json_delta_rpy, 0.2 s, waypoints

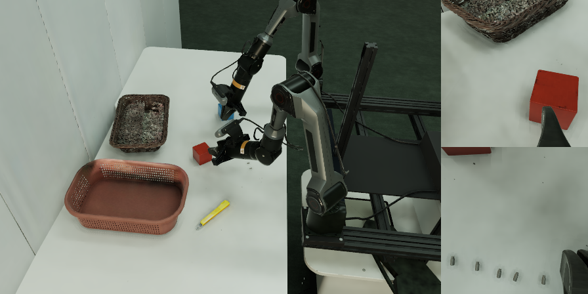R 298 -146 72, 35 16 -92, 55 -84 6, 4. L 309 45 94, 73 -50 -47, -58 -82 -2, 39. Camera 215 966 968, 6 -73 -69, -100 -9 1

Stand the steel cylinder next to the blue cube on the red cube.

{"right": {"position": {"x": 8.7, "y": 20.3, "z": 18.1}, "rotation": {"roll": 4.4, "pitch": -9.8, "yaw": 7.8}, "grip": 0.01}, "left": {"position": {"x": 5.9, "y": -3.5, "z": 1.7}, "rotation": {"roll": -1.4, "pitch": -0.7, "yaw": 0.4}, "grip": 0.38}}
